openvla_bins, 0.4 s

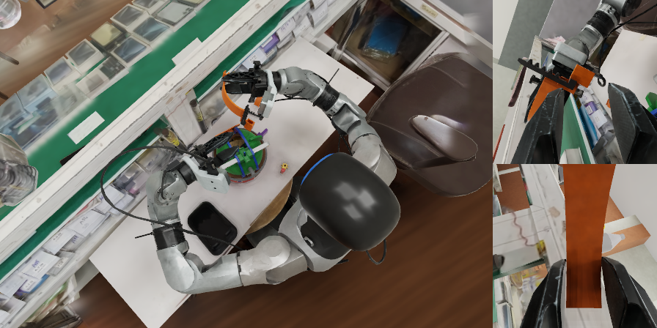R -50 -184 685, -95 12 -29, 20 -48 -86, 25. L -31 -48 647, 78 -55 29, 21 67 71, 31. Camera 919, 0 -24 -97

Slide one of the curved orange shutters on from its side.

128 128 128 128 128 129 0 133 127 131 75 187 80 92
